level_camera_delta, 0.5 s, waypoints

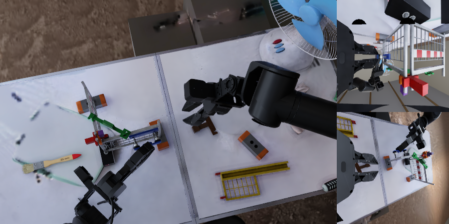R 59 997 347, -47 88 -1, -5 -2 100, 27. L -58 999 243, 68 -1 73, -1 -100 -1, 14. Camera 1112, 0 94 34, 100 0 0

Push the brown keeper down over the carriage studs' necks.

R501501500499500501499 L496500510500500500498
